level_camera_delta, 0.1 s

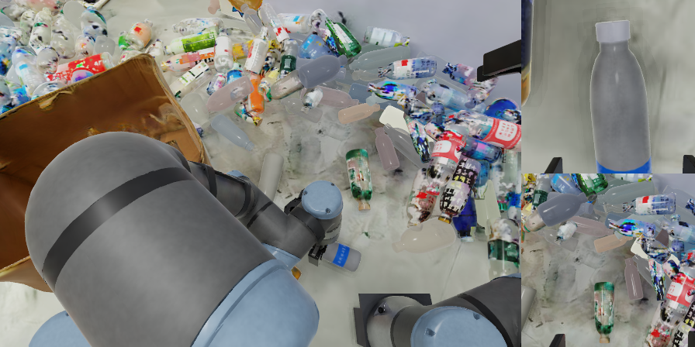R 362 341 298, 0 90 43, 100 0 2, 88. L 182 836 138, 21 97 -11, 47 0 88, 88. Camera 937, 0 92 38, 100 0 0

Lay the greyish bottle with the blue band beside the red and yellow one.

L512524496500494500500
